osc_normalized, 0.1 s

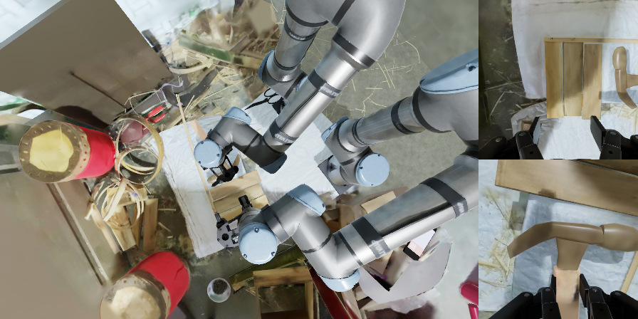R 411 -195 128, -1 0 -100, 100 -2 -1, 32. L 427 29 287, 0 0 -100, -24 -97 0, 67. Camera 367 -110 1024, -2 -3 -100, -80 60 0

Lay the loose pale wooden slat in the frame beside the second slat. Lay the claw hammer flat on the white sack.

[-0.001, 0.000, -0.008, 0.000, 0.000, 0.000, 1.00, 0.000, 0.000, 0.000, 0.000, 0.000, 0.000, -0.54]
